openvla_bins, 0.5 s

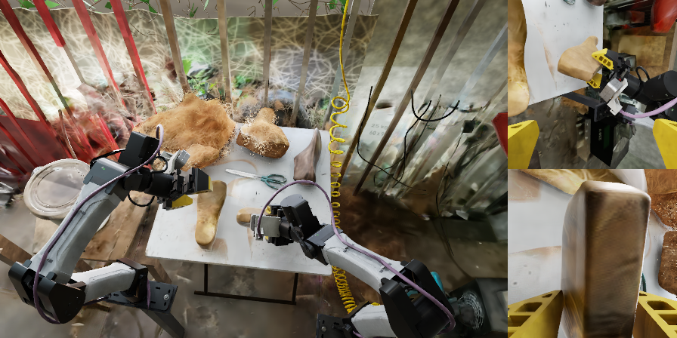R 44 151 1011, -51 -6 86, 8 -100 -3, 50. L -140 64 873, 77 27 58, 64 -39 -66, 92. Camera 1028, 0 -57 -82

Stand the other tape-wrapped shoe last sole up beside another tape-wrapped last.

122 126 120 147 113 119 21 129 126 124 126 135 124 251
